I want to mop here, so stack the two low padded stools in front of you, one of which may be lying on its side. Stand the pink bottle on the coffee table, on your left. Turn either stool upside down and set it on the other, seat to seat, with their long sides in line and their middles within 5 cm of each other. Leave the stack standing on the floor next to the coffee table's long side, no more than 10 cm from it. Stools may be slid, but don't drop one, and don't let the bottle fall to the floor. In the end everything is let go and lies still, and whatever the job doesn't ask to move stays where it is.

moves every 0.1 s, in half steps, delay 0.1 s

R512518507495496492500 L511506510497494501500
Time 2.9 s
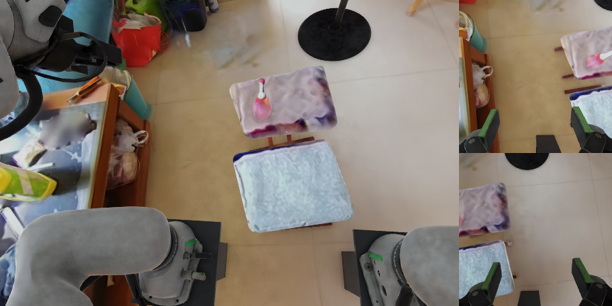C565 R594587333504587549600497496091e570545185 L414592346504589546600498496091e423543197

R526536516489492483500 L520512520496488501500
R549566529480486467500 L537520539491478501500
R568590542473480456500 L549528552487472502500
R582610551467476445500 L564534570482464502500
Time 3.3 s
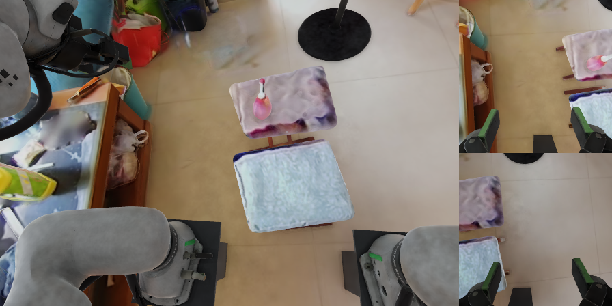C565 R598594335512590543599486502091e570540190 L418595349499590544600500503091e425539202

R590622556462474440500 L574540582478458501500
R586630555459472436500 L586546591478454501500
R579634552459472438500 L594552594480452501500
R562644546459462449500 L603558591487458502500
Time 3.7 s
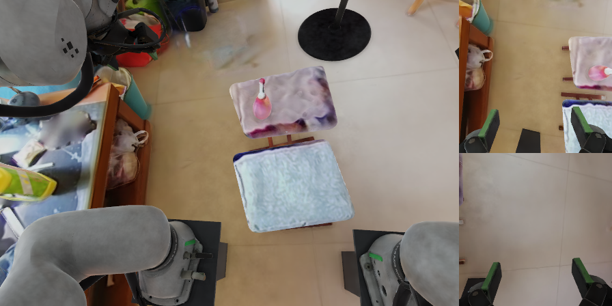C565 R610613341536589528589458520091e568527209 L430602358488593534597504524091e431529217

R546652542461454462500 L609562586494462504500
R526664533460446475500 L611564576500466506500
R510674525460442481500 L609564569503466510500
R493678512458438487500 L610564561505468510500
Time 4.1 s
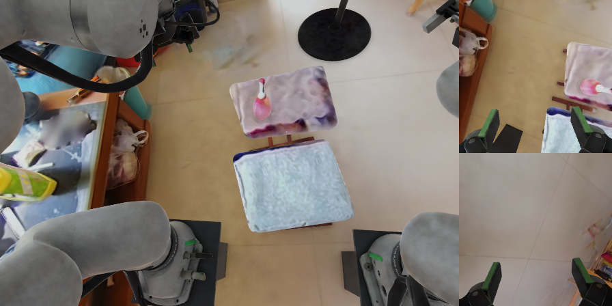C565 R615636345546587520571451550091e569520234 L447612367479594529591507541091e437522235

R482678504459436489500 L611566557505468508500
R469672493460438492500 L614568550508470507500
R459668485462440495500 L615572546509474503500
R443664469465442509500 L617576536513478500500
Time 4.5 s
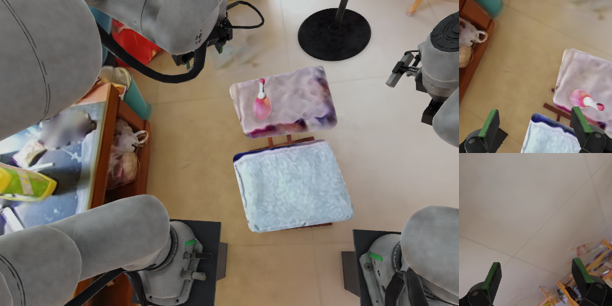C565 R611665339546588514543464583091e578520259 L465625373468590529583511555091e439520254

R432664454467444522500 L617578530513480498500
R422656433468448531500 L618580522514480497500
R419648417467450533500 L620582514514480497500
R415642407467452533500 L621584512513480494500
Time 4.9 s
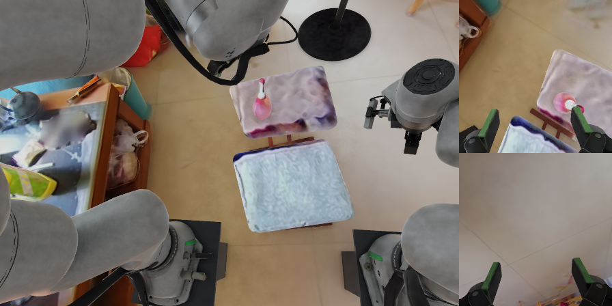C565 R600686329533594509523483596091e586525275 L479635373464587534578508562091e437521271

R412640402467452533500 L622586510511480493500
R414634403469454533500 L612584509510482495500
R417632406469456533500 L601580509510482497500
R428614423473464528500 L581566510509486499500
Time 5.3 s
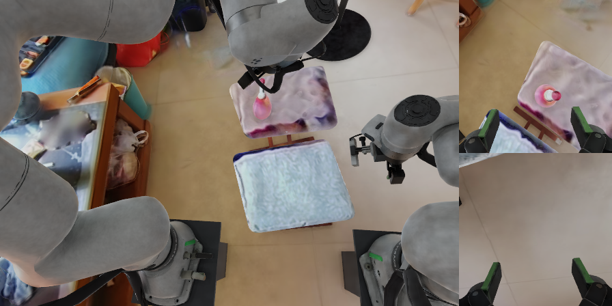C565 R587704312519598498498502600091e595535291 L495648372463585537574502568091e433527293

R440600438478472524500 L567550514508488501500
R461566467487482519500 L543526518508490503500
R478538490493488512500 L523508519506494502500
R489516507499494508500 L510496519506496502500
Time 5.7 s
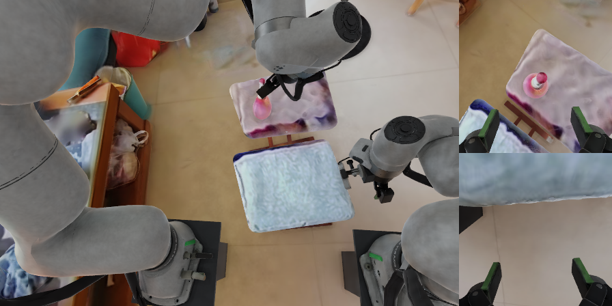C565 R580717303510599489487512598091e600546302 L503655372462585536571501571091e436534303

R498502512502496505500 L502490518506496502500
R500496513503496503500 L499488515506498502500
R500496511 L500490511506498502500
R501496509 L500492511506498502500
